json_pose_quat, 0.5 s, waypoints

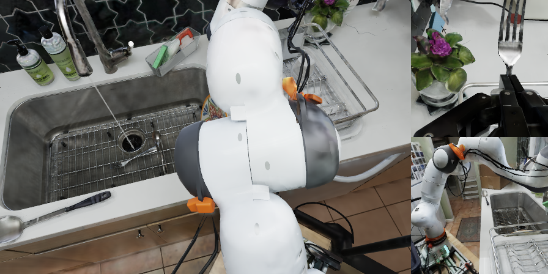R 240 -740 255, -63 -65 -43, -72 70 0, 5. Camera 136 -2 748, 25 -40 -88, -86 -51 -2
{"arm": {"position": [0.240, -0.740, 0.255], "rotation": [0.493, 0.331, -0.778, 0.207], "gripper": 0.005}}

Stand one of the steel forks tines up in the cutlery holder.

{"arm": {"position": [0.233, -0.790, 0.257], "rotation": [0.502, 0.348, -0.759, 0.225], "gripper": 0.000}}
